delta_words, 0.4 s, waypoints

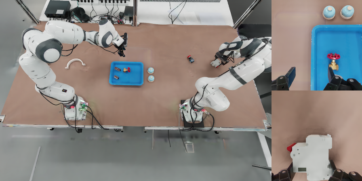R 878 1155 778, 0 100 0, -53 0 85, 65. L -93 977 752, 34 94 0, -1 1 -100, 65. Camera 1170, 1 93 37, 100 -1 0

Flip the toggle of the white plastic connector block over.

R left 1 up 27 near 2 tipaway 0 close 40 L right 1 near 1 tipaway 0 open 1
